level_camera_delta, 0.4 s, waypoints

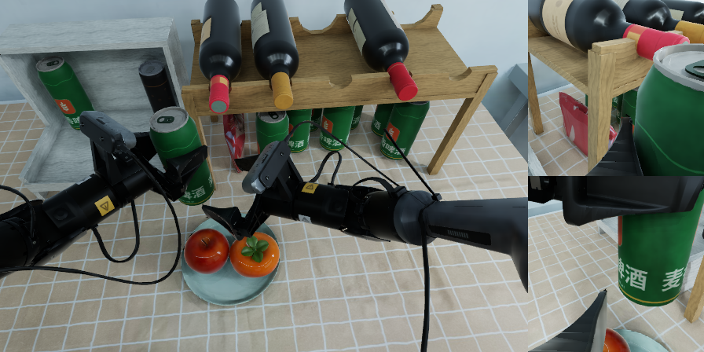R -71 431 318, -87 27 42, 44 2 90, 98. L -132 364 349, 64 14 75, 76 -7 -64, 64. Camera 595, -3 79 62, 100 3 0

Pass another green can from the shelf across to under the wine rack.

R490492495502497500501 L559463473511519497486
